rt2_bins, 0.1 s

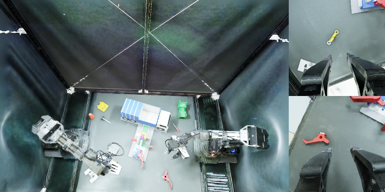R -73 -183 131, -48 52 -70, 86 43 -27, 31. L -135 175 162, 22 -10 -97, -36 -93 2, 27. Camera -218 11 1257, 44 -2 -90, 3 -100 3

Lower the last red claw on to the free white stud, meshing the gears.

0 126 129 126 131 125 138 128 128 127 127 128 128 129 143
